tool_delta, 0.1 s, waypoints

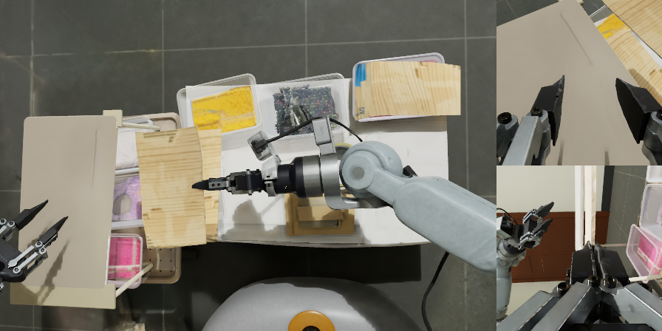R -195 701 -26, -99 8 -9, 8 100 1, 2. L -429 641 -72, 39 67 63, 85 0 -53, 43. Camera 910, -15 99 1, 99 15 0

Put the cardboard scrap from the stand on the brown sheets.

R500570505491499500498 L510542526494499506513
